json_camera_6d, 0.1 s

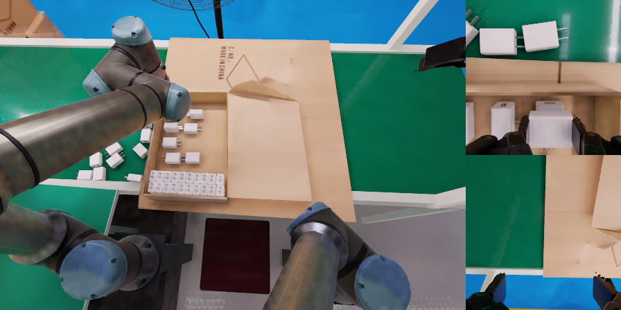R 376 -158 398, 5 -16 99, -100 -3 5, 87. L -219 -158 784, 2 36 93, 1 -93 36, 44. Camera 750, -2 -36 -93
{"right": {"position": [0.376, -0.158, 0.398], "rotation": [-0.019, 0.986, 0.165, -0.998, -0.028, 0.048], "gripper": 0.087}, "left": {"position": [-0.219, -0.158, 0.784], "rotation": [-1.000, -0.002, 0.023, 0.010, -0.934, 0.358], "gripper": 0.044}}

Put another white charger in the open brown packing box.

{"right": {"position": [0.376, -0.158, 0.398], "rotation": [-0.019, 0.986, 0.165, -0.998, -0.028, 0.048], "gripper": 0.088}, "left": {"position": [-0.219, -0.159, 0.782], "rotation": [-1.000, 0.001, 0.028, 0.010, -0.934, 0.358], "gripper": 0.059}}
